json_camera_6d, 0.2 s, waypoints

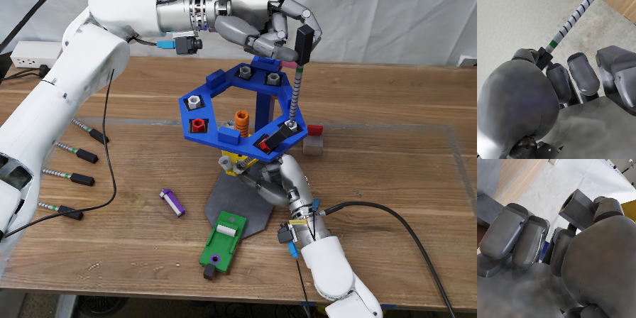R 5 5 871, -95 -26 18, -32 75 -58, 32, tips -31 -146 235, -29 -188 237, -7 -141 131, 15 -145 126, 32 -144 124. L 86 -147 593, 59 77 -24, 79 -48 38, 14, tips -45 149 235, -45 171 235, -18 134 146, 1 139 144, 16 150 121. Camera 853, 1 -61 -79
{"right": {"position": [0.005, 0.005, 0.871], "rotation": [-0.014, 0.608, 0.794, -0.319, 0.750, -0.580], "gripper": 0.032, "thumb": [-0.031, -0.146, 0.235], "index": [-0.029, -0.188, 0.237], "middle": [-0.007, -0.141, 0.131], "ring": [0.015, -0.145, 0.126], "little": [0.032, -0.144, 0.124]}, "left": {"position": [0.086, -0.147, 0.593], "rotation": [-0.179, 0.415, 0.892, 0.788, -0.482, 0.382], "gripper": 0.014, "thumb": [-0.045, 0.149, 0.235], "index": [-0.045, 0.171, 0.235], "middle": [-0.018, 0.134, 0.146], "ring": [0.001, 0.139, 0.144], "little": [0.016, 0.150, 0.121]}}

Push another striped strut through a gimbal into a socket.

{"right": {"position": [0.005, 0.005, 0.871], "rotation": [-0.014, 0.608, 0.794, -0.319, 0.750, -0.580], "gripper": 0.000, "thumb": [-0.031, -0.145, 0.235], "index": [-0.028, -0.188, 0.237], "middle": [-0.007, -0.141, 0.131], "ring": [0.015, -0.145, 0.126], "little": [0.032, -0.144, 0.124]}, "left": {"position": [0.086, -0.142, 0.600], "rotation": [-0.184, 0.418, 0.890, 0.787, -0.480, 0.388], "gripper": 0.000, "thumb": [-0.046, 0.149, 0.235], "index": [-0.045, 0.171, 0.235], "middle": [-0.018, 0.134, 0.146], "ring": [0.001, 0.139, 0.144], "little": [0.016, 0.150, 0.121]}}
